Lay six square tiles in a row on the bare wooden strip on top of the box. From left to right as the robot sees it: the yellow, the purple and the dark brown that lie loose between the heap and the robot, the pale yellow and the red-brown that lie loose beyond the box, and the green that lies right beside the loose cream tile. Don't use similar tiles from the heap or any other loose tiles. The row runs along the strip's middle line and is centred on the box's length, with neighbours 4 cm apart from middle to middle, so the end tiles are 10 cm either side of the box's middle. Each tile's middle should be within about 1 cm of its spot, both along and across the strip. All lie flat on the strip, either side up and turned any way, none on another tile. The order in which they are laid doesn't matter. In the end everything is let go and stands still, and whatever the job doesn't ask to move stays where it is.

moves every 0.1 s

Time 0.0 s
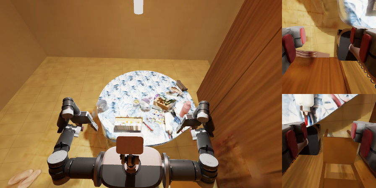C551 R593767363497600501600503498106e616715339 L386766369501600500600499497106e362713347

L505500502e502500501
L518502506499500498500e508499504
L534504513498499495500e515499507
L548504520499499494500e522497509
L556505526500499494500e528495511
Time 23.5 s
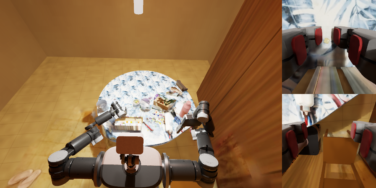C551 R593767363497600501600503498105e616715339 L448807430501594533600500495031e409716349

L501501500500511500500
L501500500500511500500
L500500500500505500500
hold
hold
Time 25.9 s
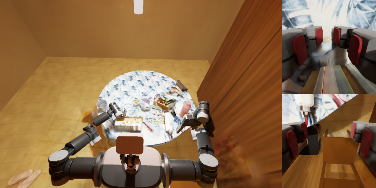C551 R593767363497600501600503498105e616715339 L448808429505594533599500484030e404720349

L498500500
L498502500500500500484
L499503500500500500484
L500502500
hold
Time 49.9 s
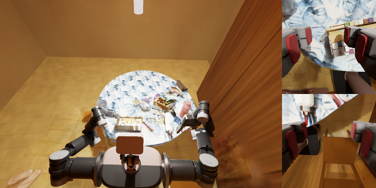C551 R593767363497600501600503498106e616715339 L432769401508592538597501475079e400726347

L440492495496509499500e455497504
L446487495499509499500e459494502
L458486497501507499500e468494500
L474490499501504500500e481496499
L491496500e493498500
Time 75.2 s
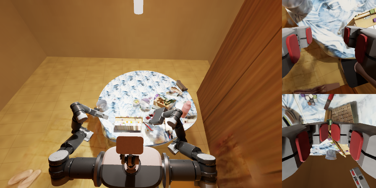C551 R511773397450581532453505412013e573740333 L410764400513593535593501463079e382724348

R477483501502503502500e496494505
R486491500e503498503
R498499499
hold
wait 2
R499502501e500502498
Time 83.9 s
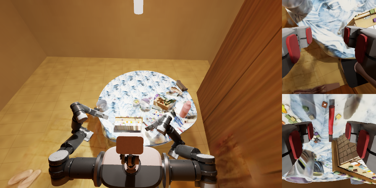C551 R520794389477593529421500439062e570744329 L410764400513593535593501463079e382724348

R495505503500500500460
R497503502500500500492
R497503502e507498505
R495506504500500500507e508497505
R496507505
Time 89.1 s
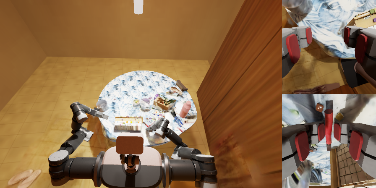C551 R518807390477593530421500439026e575749325 L410764400513593535593501463079e382724348

R502500497
R502500498
R502500498
R502500498e496503495
R502500499e495503495
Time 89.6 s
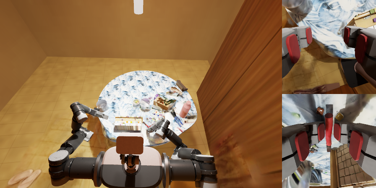C551 R519807389477593530421500439026e575750324 L410764400513593535593501463079e382724348

R501501498
R501501498
R502500498
R502500498
R502500498
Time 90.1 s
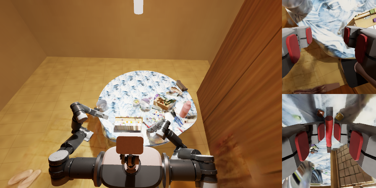C551 R520807388477593530420500439026e574751323 L410764400513593535593501463079e382724348

R502500498
hold
hold
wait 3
R502501497
R504501495
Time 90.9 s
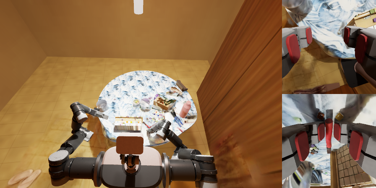C551 R521807387477593530421500439026e575751323 L410764400513593535593501463079e382724348

R506501493
R507500491
R504500494
R504501495
R506500493e496505491
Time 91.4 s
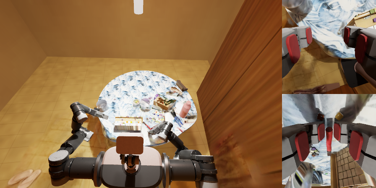C551 R524807384477592530420500439026e576753320 L410764400513593535593501463079e382724348

R506500493e495506490
R502501495
R502500496
R504500495
R504501495
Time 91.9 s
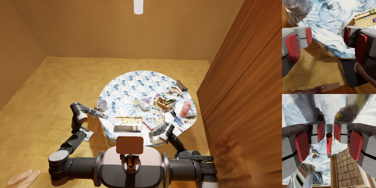C551 R526807380477592530420500439026e575755317 L410764400513593535593501463079e382724348

R504500495
R503500496e494503493
R503501496e492503492
R502501495
R502500496
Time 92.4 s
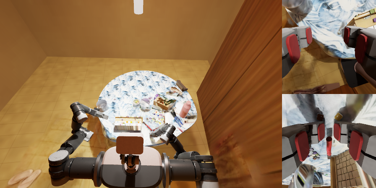C551 R527807379477592530420500440026e574757315 L410764400513593535593501463079e382724348

R502500497
R502500498
R502501498
R502501498e495502494
R502500497e493502494
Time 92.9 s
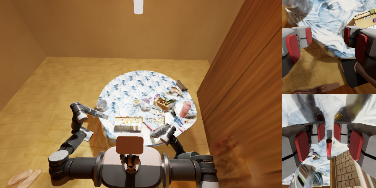C551 R528807377477592530420500439026e573757313 L410764400513593535593501463079e382724348

R501500497
R501501498
R501500498
R502500498
R502501498
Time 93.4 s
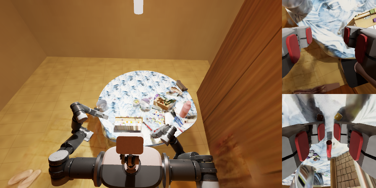C551 R529807376477592530420500440026e573758312 L410764400513593535593501463079e382724348

R502501498
R502500498
R502500497e495501495
R502501498e494501495
hold
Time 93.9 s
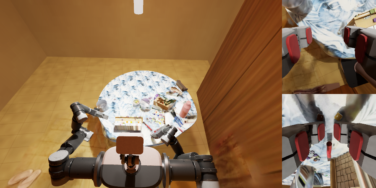C551 R530807375477592530421500439026e571758311 L410764400513593535593501463079e382724348

hold
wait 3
R500498499
R500495499
R502494501500502500500
R504494503501504501500
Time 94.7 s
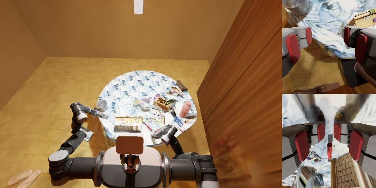C551 R531806375478593530420500440026e571758311 L410764400513593535593501463079e382724348

R505496504501505501500
R505498504500506500500
R505499503500506500500
R504499503500505501500
R502500502
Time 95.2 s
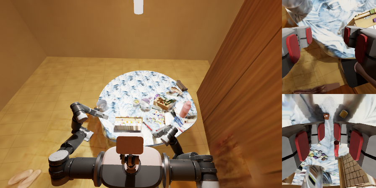C551 R534805377480592533415500448026e570758311 L410764400513593535593501463079e382724348

R501501502501502500500
R502501502501503500500
R503501501500503500500
R503500501
R501501501
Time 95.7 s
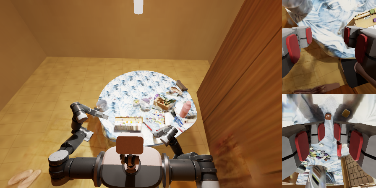C551 R535805377481592534413500451026e570758310 L410764400513593535593501463079e382724348

R500503501
R500503500
R500502499e496501496
R500501499e496501496
R500501499
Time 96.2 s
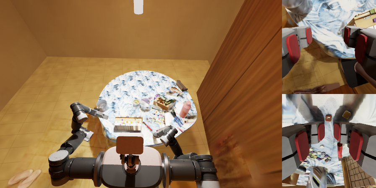C551 R535806377481592534412500452026e569759309 L410764400513593535593501463079e382724348

R501502499
R501502499
R501501499
hold
R501501499
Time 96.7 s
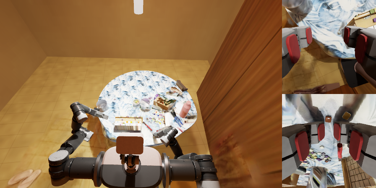C551 R535807377481592534412499452026e570759308 L410764400513593535593501463079e382724348

R501501498
R501500498
hold
R501501499
hold
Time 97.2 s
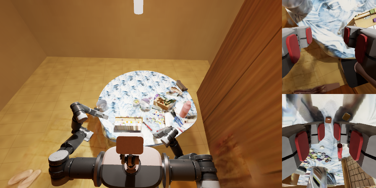C551 R536807376481592535412499452026e570760308 L410764400513593535593501463079e382724348

hold
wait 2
R501500499
R501500498
R501500498
R502500498
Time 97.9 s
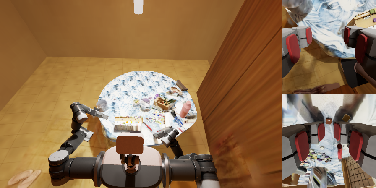C551 R536806376481592535412499452026e570760307 L410764400513593535593501463079e382724348

R502500498
R501500499
R501502499500501500489e495501495
R501503500500501500489e495501494
hold
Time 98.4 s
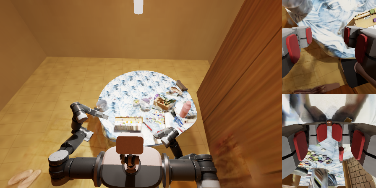C551 R538807375482592535412500453011e569760306 L410764400513593535593501463079e382724348

hold
hold
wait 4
R500499499
hold
hold
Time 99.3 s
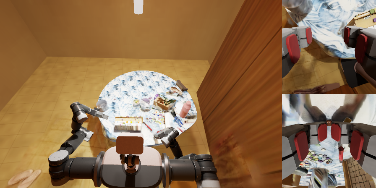C551 R538807375482592535412500453012e569760306 L410764400513593535593501463079e382724348

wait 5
R500497500
R500494500
R500492500
R499491500
R499489501
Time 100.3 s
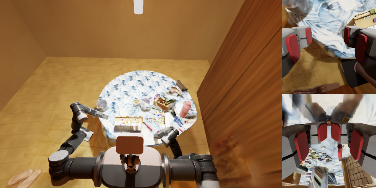C551 R538805374482592534412500453013e568759308 L410764400513593535593501463079e382724348

R500486501
R499481501501499501500
R498477501502498501500
R494472503
R491469504502498501500
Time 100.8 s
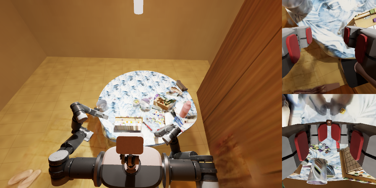C551 R536792375480591535413500451013e562753315 L410764400513593535593501463079e382724348

R486469505502497501500
R482471507502498501500
R481477507502498501500
R482483506502498501500
R490491503e502495507
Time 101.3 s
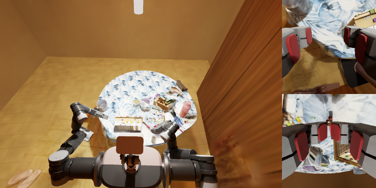C551 R528781378478590537415501447013e555745321 L410764400513593535593501463079e382724348

R498498501e506499505
hold
hold
hold
R497499502e500500500
R488496508502498501500e500499501
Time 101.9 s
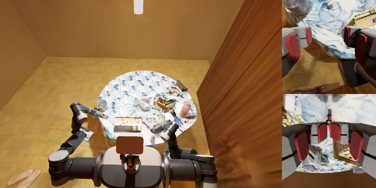C551 R526779379477590538415501447013e556744323 L410764400513593535593501463079e382724348

R475492516505495501500e500498502
R464490522507493501500e499497503
R456489524508492502500e499496503
R449489524509491502500e499496504
R444490522509489502500e499495505
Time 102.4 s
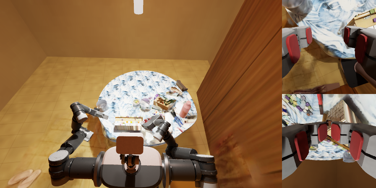C551 R502773392467582547424506435013e556742324 L410764400513593535593501463079e382724348

R441492518508489503500e499494505
R441494515507490503500e499494505
R444496511506490503500e498493505
R449498507505491503500e499494504
R455500504504492503500e499495504
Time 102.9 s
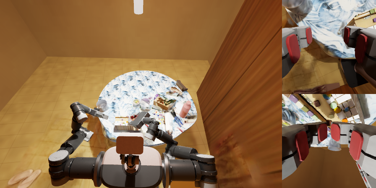C551 R472771399453574549437511423013e555739327 L410764400513593535593501463079e382724348

R464501503504493503500e500497503
R475501501503495502500e500498502
R487502500e499498501
R495501501e499498501
R499500500
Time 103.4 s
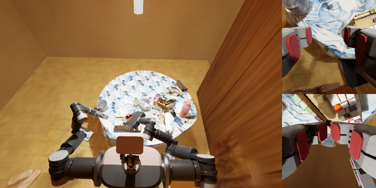C551 R462771400449571548442512420013e555738328 L410764400513593535593501463079e382724348

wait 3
R500501500
R500503501
R499504501
R499504500
R500503500e507499506
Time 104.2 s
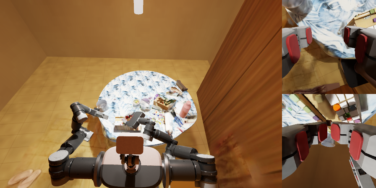C551 R461772400448571548442512419013e555738328 L410764400513593535593501463079e382724348

R500503500e508498506
R501502501
R500502501
R500502501
R500503500
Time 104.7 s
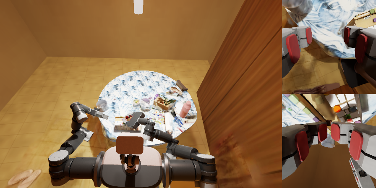C551 R461773400448571548442513419013e557738329 L410764400513593535593501463079e382724348

R500503500
R501503500
R500502500
R500502500
hold
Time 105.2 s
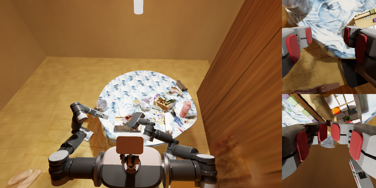C551 R461775400448571548442512419013e558739329 L410764400513593535593501463079e382724348

R500502500
R500502500
hold
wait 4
R501501501
R501501501
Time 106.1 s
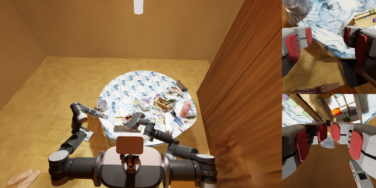C551 R462775400448571548442512419013e558739329 L410764400513593535593501463079e382724348

R501502500
hold
R500501500500500500510
R500500500500499500510
hold
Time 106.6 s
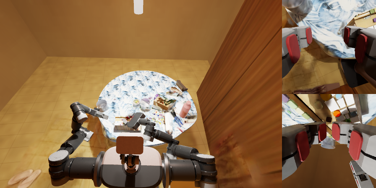C551 R462776400448571548442512419019e558739329 L410764400513593535593501463079e382724348

hold
R500496500
R500492500
R500486501
R499481500
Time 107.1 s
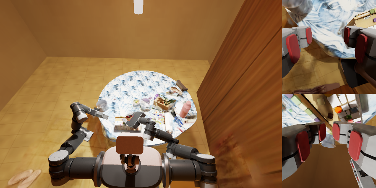C551 R462772400448571548442512419022e558737330 L410764400513593535593501463079e382724348

R500482499500500500540
R501485499500499500540
R504488498500498500531
R507489497499498500519e508492510
R504494498500499500505e507493508
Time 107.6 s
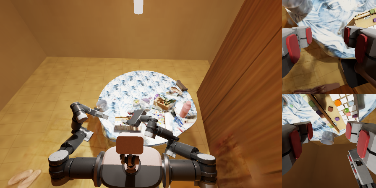C551 R464765399447571546445512418080e558733333 L410764400513593535593501463079e382724348

R502498501
hold
hold
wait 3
R503503500499500499500e500498501
R512509498497497496500e505497504
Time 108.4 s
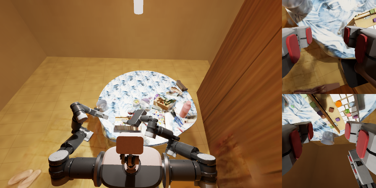C551 R465766398448573545446512417079e560732334 L410764400513593535593501463079e382724348

R523514496496494494500e511495508
R531515494495492493500e516494510
R536513490494489493500e519492512
R537507486493487494500e521490513
R536500484494486495500e522487513
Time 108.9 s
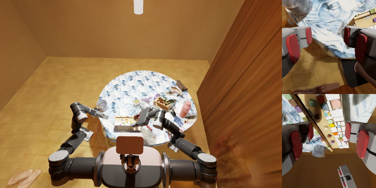C551 R483772391450583525465507406079e569729339 L410764400513593535593501463079e382724348

R533491483496484497500e523487511
R528486483498485499500e521488509
R522484484499487501500e518491507
R517485488500489502500e514492505
R509490493500494501500e508495503
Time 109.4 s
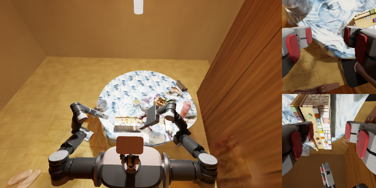C551 R495766383446584510489504401079e578724343 L410764400513593535593501463079e382724348

R503496498e502497501
hold
hold
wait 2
R509510498499498500500e507508498
R532532489498495499500e523525490
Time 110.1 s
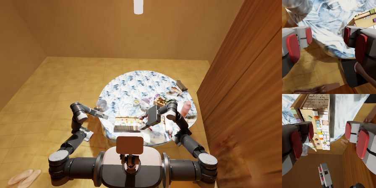C551 R499769381446584507494504400079e582726342 L410764400513593535593501463079e382724348

R556555477497493498500e540542480
R569564467497492497500e548546470
R565557463497492496500e543537468
R543537473498494497500e528521477
R517514489e511508491
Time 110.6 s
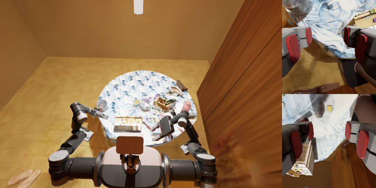C551 R527794366450587496507500400079e600743330 L410764400513593535593501463079e382724348

R504502498
R500500500
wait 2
R500501500500500500460
R500502500500500500460
R500504500500500500487
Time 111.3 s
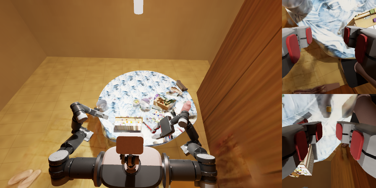C551 R527794366450586496507500400037e600743329 L410764400513593535593501463079e382724348

R500506501500500500493
R499508501500500500507
R499510501
R500507501
R500506501
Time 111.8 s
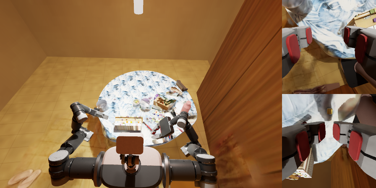C551 R526798366450586496507500400023e600745328 L410764400513593535593501463079e382724348

R499507501
R499508501500500500505
R499506501
R500505500
R500505501
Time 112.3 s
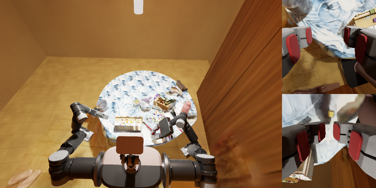C551 R526801367450586496507500400024e600746327 L410764400513593535593501463079e382724348

R500506501
R500505500500500500505
R500504500
R500504500
R500503500
